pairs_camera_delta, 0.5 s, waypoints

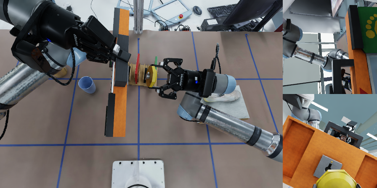R 34 -58 466, -96 -7 -27, 12 -98 -16, 68. L -40 -81 320, 90 40 19, -30 24 92, 15. Camera 820, 2 -35 -94

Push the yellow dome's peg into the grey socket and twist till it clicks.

R: position x=-29 y=-2 z=+14 rotation rx=+19.9 ry=+1.5 rz=+5.6 grip=-40 | L: position x=+0 y=+0 z=-1 rotation rx=+0.2 ry=+0.3 rz=+0.3 grip=-15
